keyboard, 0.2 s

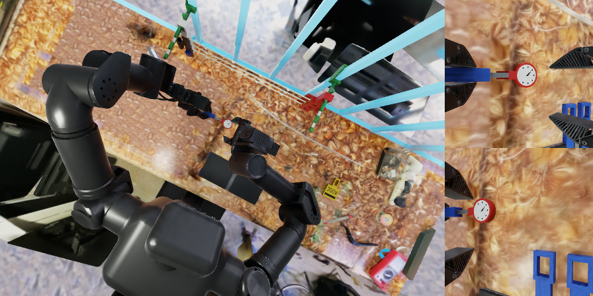R 34 924 60, -37 91 19, -45 1 -89, 66. L -65 967 137, 44 87 -23, -45 0 -89, 20. Camera 996, 0 100 -2, 100 0 0

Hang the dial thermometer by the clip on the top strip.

L> d1 w1 x20
